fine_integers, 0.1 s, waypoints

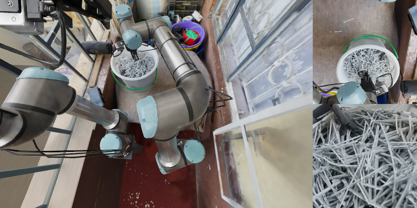R 544 151 270, 0 0 -100, 88 48 0, 2. L 258 142 714, 47 2 -88, -1 100 2, 88. Camera -21 -46 907, 38 5 -93, 7 -100 -3
54355,15117,26969,16016,27014,69,246,25797,14214,71439,-15,26526,272,8759

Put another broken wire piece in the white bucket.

54434,15122,27039,16010,26983,52,1393,25797,14213,71439,-15,26526,272,8760
